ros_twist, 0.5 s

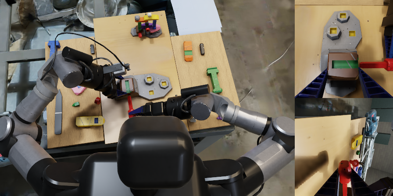R 281 41 46, -5 88 -47, -7 47 88, 22. L 392 72 70, 10 -64 -76, -99 -16 1, 60. Camera -9 -1 1063, 33 -2 -94, -2 -100 1

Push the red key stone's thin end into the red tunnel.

right_twist: {linear: {x: 0.014, y: 0.002, z: 0.001}, angular: {x: 0.00, y: 0.00, z: 0.00}}
right_gripper: {position: 0.012}
left_twist: {linear: {x: 0.000, y: 0.000, z: 0.000}, angular: {x: 0.00, y: 0.00, z: 0.00}}
left_gripper: {position: 0.050}
